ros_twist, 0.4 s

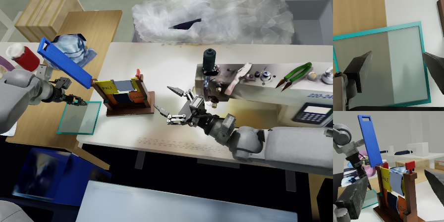R 512 144 248, 49 87 11, 87 -49 -1, 78. L 583 555 81, 30 -6 -95, -20 -98 0, 68. Camera 154 -2 870, 44 18 -88, 8 -98 -16

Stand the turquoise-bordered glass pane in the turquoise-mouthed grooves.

right_twist: {linear: {x: 0.000, y: 0.000, z: 0.000}, angular: {x: 0.00, y: 0.00, z: 0.00}}
right_gripper: {position: 0.078}
left_twist: {linear: {x: 0.069, y: -0.001, z: -0.039}, angular: {x: -0.02, y: -0.04, z: 0.22}}
left_gripper: {position: 0.069}
